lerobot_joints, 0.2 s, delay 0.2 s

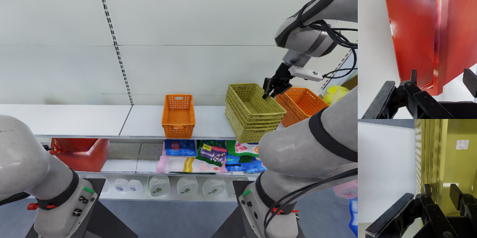R joints -3 -10 -18 -138 10 119 -31, 412 -484 207, -8 24 -97, -9 96 25, 34. L joints -39 -71 138 -153 12 194 14, 254 688 -90, 74 -1 -67, -67 -1 -74, 68. Camera -208 -53 638, 73 2 -69, 2 -100 -1
{"right_j1.pos": -2.5, "right_j2.pos": -10.1, "right_j3.pos": -17.8, "right_j4.pos": -138.1, "right_j5.pos": 10.0, "right_j6.pos": 119.3, "right_j7.pos": -31.1, "right_grip.pos": 39, "left_j1.pos": -38.8, "left_j2.pos": -70.7, "left_j3.pos": 137.8, "left_j4.pos": -153.3, "left_j5.pos": 12.5, "left_j6.pos": 193.5, "left_j7.pos": 13.6, "left_grip.pos": 78}

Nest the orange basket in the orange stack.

{"right_j1.pos": -1.1, "right_j2.pos": -18.3, "right_j3.pos": -14.0, "right_j4.pos": -133.6, "right_j5.pos": 7.7, "right_j6.pos": 109.0, "right_j7.pos": -21.6, "right_grip.pos": 38, "left_j1.pos": -38.8, "left_j2.pos": -70.7, "left_j3.pos": 137.8, "left_j4.pos": -153.3, "left_j5.pos": 12.5, "left_j6.pos": 193.5, "left_j7.pos": 13.6, "left_grip.pos": 77}
